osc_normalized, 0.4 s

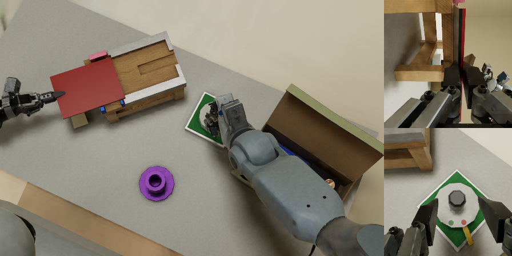R 486 -94 152, 40 41 -82, 71 -70 -1, 48. L 364 299 141, 67 -74 -4, 3 -3 100, 5. Camera 140 -180 1380, 22 10 -97, 41 -91 0

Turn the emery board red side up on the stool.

[0.000, 0.000, 0.000, 0.000, 0.000, 0.000, 0.02, 0.042, -0.034, -0.012, -0.012, -0.017, 0.004, 1.00]
